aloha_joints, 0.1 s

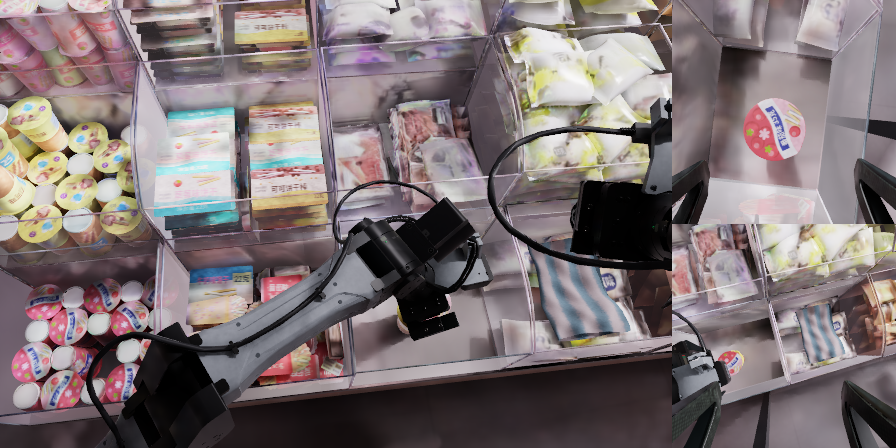R joints -22 77 100 -81 -1 -10, 271 -385 515, 50 -18 -85, -22 -97 8, 79. L joints -58 151 142 -59 10 20, 287 -243 246, 6 -42 -90, -99 -16 1, 97. Camera 77 -74 945, 43 -4 -90, -7 -100 1
[-1.019, 2.627, 2.486, -1.021, 0.167, 0.348, 0.99, -0.381, 1.343, 1.746, -1.419, -0.021, -0.176, 0.81]

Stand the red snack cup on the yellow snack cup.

[-1.011, 2.601, 2.499, -1.034, 0.162, 0.347, 1.00, -0.381, 1.343, 1.746, -1.419, -0.021, -0.176, 0.81]
